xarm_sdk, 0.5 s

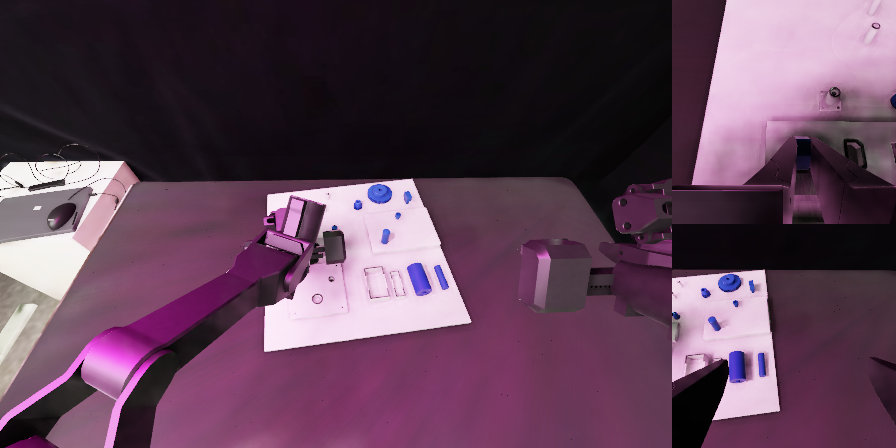R 350 -251 265, 75 0 -66, 0 -100 0, 86. L 516 97 36, 67 8 -74, 11 -99 0, 7. Camera 185 7 548, 60 1 -80, -1 -100 -3
right.set_servo_cartesian([350.5, -251.0, 265.2, -179.9, -48.5, -0.1])
right.set_gripper_position(850)
left.set_servo_cartesian([515.7, 96.7, 35.6, -180.0, -42.3, 6.5])
left.set_gripper_position(70)

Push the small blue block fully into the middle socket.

right.set_servo_cartesian([350.5, -251.0, 265.4, -179.9, -48.5, -0.1])
left.set_servo_cartesian([514.0, 96.2, 31.3, -179.7, -43.6, 6.2])
left.set_gripper_position(0)
